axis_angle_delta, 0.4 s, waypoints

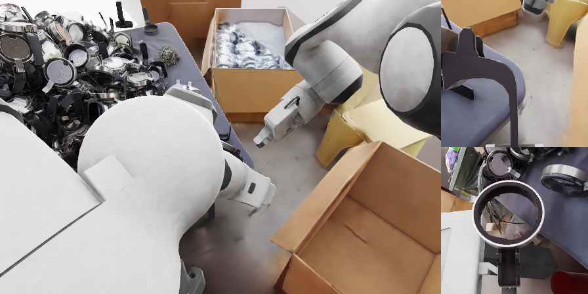R 490 -115 145, -51 72 -46, 49 -19 -85, 45. L 410 -56 97, 50 -19 -85, -42 -91 -5, 3. Camera 32 -32 696, 62 2 -78, 2 -100 -1

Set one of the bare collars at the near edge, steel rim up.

right position: -3.4 4.4 -2.4; rotation: 0.01 0.78 0.63 0.7; gripper: 4.5
left position: 0.1 0.0 0.0; rotation: -0.15 -0.94 0.31 0.1; gripper: 0.0
